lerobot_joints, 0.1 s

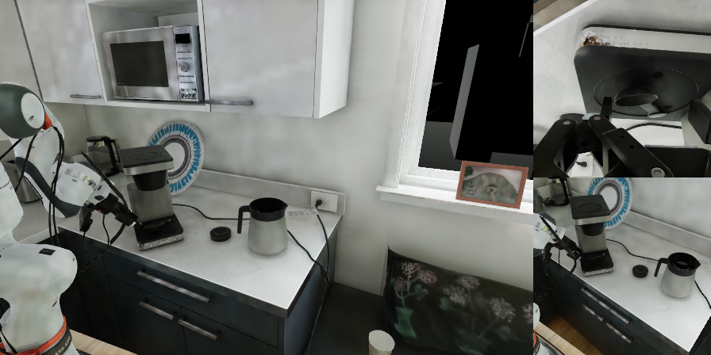R joints 16 -6 12 -146 -65 140 118, 476 143 91, 51 -40 -76, 62 79 0, 72. Camera -294 -694 649, 87 33 -35, 35 -94 -2
{"j1.pos": 15.9, "j2.pos": -5.6, "j3.pos": 12.3, "j4.pos": -146.1, "j5.pos": -64.6, "j6.pos": 139.9, "j7.pos": 118.0, "grip.pos": 83}

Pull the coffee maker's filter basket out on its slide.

{"j1.pos": 21.0, "j2.pos": -10.1, "j3.pos": 20.3, "j4.pos": -148.2, "j5.pos": -67.8, "j6.pos": 126.5, "j7.pos": 128.2, "grip.pos": 37}
